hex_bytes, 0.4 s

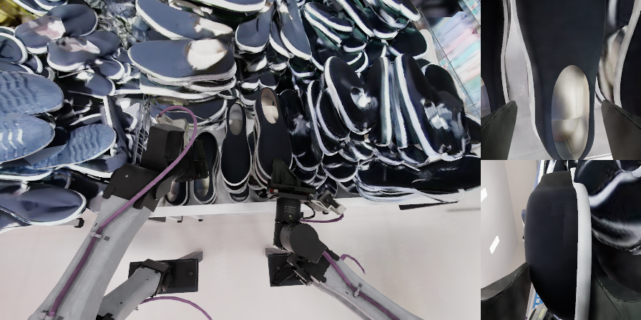R 106 477 171, 13 -6 99, 1 100 6, 42. L -123 568 187, 16 82 54, 98 -21 4, 71. Camera 764, 2 94 35, 100 -3 0

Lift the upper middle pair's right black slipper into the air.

7F181A84181D86F806B057868328F68147ED8032C6
